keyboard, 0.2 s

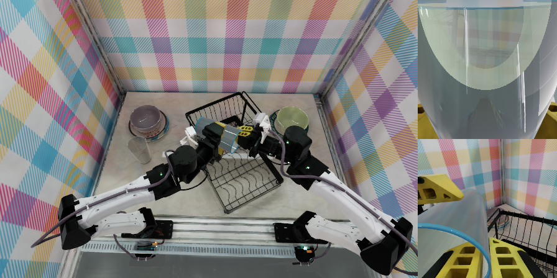R 89 598 395, -85 8 51, 52 11 85, 5. L 40 595 383, 63 5 77, -4 -99 10, 77. Camera 962, -1 85 53, 100 1 0

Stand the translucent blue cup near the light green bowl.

R> a1 r4 s1 i1 j1 x5 L> f4 k1 j1 z16
